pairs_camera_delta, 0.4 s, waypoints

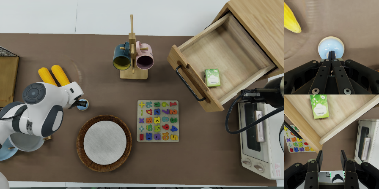R 331 17 485, 1 16 99, 100 4 -2, 40. L -328 47 805, 0 15 99, 99 16 -2, 0. Camera 859, 0 -15 -99

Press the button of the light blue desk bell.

R: rotation rx=+0.0 ry=-0.4 rz=+0.0 grip=-1 | L: position x=-3 y=+11 z=-72 rotation rx=-0.3 ry=+0.2 rz=-0.2 grip=+40
